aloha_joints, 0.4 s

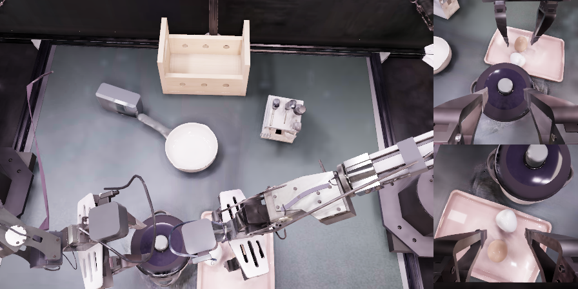R joints 14 12 23 3 34 -7, -106 -38 74, -12 36 -92, 95 33 0, 54. L joints -35 -6 45 61 34 -99, -110 105 128, 17 -68 -71, -96 -27 2, 46. Camera -248 -18 823, 43 0 -90, 3 -100 2
[-0.608, -0.102, 0.788, 1.063, 0.600, -1.724, 0.86, 0.237, 0.204, 0.400, 0.046, 0.585, -0.120, 1.00]

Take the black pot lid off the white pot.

[-0.612, -0.090, 0.786, 1.082, 0.611, -1.731, 0.86, 0.237, 0.202, 0.381, 0.051, 0.577, -0.117, 1.00]
